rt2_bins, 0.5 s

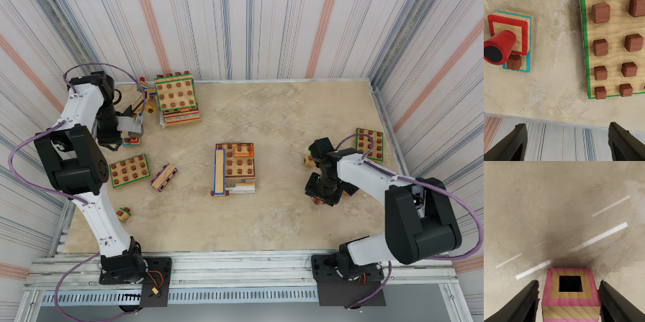R 210 -251 22, 0 -1 -100, -49 -87 1, 42. L 392 417 105, -3 22 -98, -98 -21 -2, 59. Camera -113 -6 845, 49 0 -87, -2 -100 -1

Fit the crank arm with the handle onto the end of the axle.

0 128 125 148 114 116 123 134 164 124 116 134 127 101 88
